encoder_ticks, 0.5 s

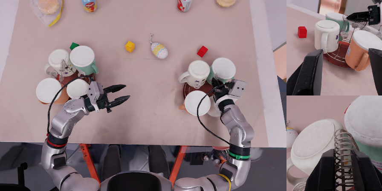R joints -20 -64 -14 4 89 44 -9, 378 -308 154, 92 8 -39, -8 -93 -37, 14. L joints -39 51 -8 -13 -72 38 -35, 317 38 227, 35 -94 -3, -91 -35 23, 39. Camera 137 -5 853, 26 -3 -97, -2 -100 2
1818,1324,1885,2091,3062,2551,1942,14,1601,2633,1962,1906,1232,2485,1654,39

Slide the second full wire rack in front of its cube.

1820,1337,1891,2096,3042,2520,1953,0,1601,2633,1962,1906,1232,2485,1654,40
